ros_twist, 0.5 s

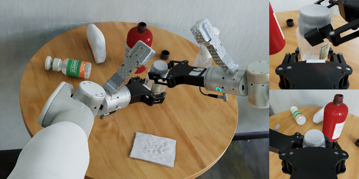R 627 -20 101, 60 68 -43, 74 -67 -1, 43. L 623 -10 37, 56 -70 -43, -78 -62 0, 55. Camera -2 202 717, 67 -18 -73, -11 -98 13

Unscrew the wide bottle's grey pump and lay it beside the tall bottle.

right_twist: {linear: {x: 0.002, y: -0.001, z: 0.018}, angular: {x: -0.01, y: -0.01, z: 0.56}}
right_gripper: {position: 0.000}
left_twist: {linear: {x: 0.001, y: 0.001, z: 0.000}, angular: {x: 0.00, y: 0.00, z: 0.01}}
left_gripper: {position: 0.014}
